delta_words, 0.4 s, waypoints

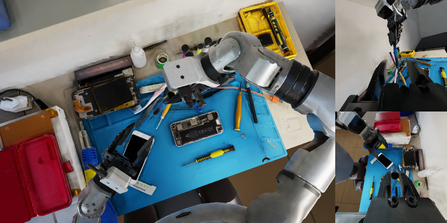R 5 665 146, -63 71 -30, -36 6 93, 15. L -54 699 77, 60 -15 78, 77 35 -53, 40. Camera 867, 0 99 17, 100 0 0

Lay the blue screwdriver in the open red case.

R left 5 up 5 near 10 tipnear 1 ccw 2 tipleft 4 close 15 L right 3 up 2 away 2 tipaway 0 close 1
